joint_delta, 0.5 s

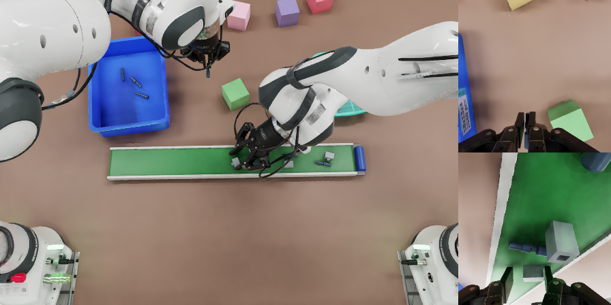R joints 36 28 19 -128 92 151 35, 251 -3 42, -26 66 -70, -94 -35 0, 39. L joints -48 30 6 -100 -1 132 -45, 505 77 134, 5 0 -100, 4 -100 0, 7. Camera -86 0 1038, 34 2 -94, 0 -100 -2

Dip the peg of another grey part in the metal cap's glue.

R497452500477466492544500 L498497500496500500497493
